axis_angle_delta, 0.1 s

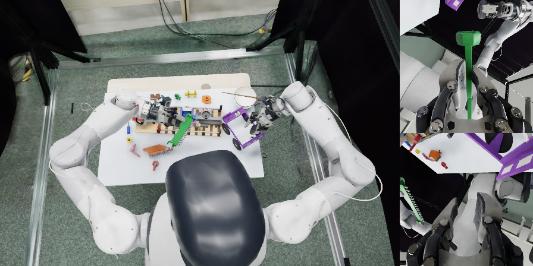R 387 -216 202, -18 66 -73, -59 -67 -45, 25. L 415 59 245, -25 -93 -25, 45 -34 83, 8. Camera 9 16 1235, 33 -2 -94, -5 -100 0

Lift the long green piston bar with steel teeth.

right position: 0.0 -2.4 -1.0; rotation: -0.29 0.81 -0.51 9.8; gripper: 2.4
left position: 0.0 0.0 0.0; gripper: 0.0
